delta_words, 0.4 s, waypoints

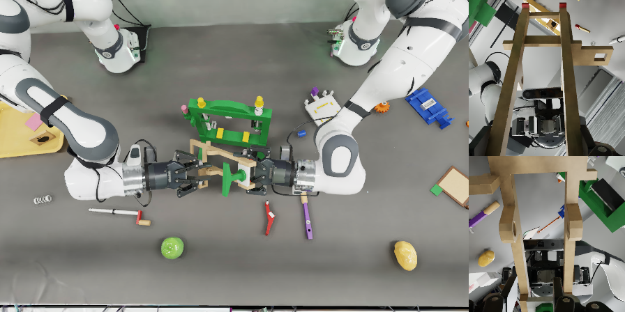R -109 771 215, 93 31 18, 6 -62 78, 34. L -34 780 226, -99 5 14, -8 61 -79, 77. Camera 1061, -4 95 32, 100 4 0

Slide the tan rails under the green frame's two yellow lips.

R left 1 down 33 away 4 tipnear 1 tipleft 2 open 1 L right 0 close 40
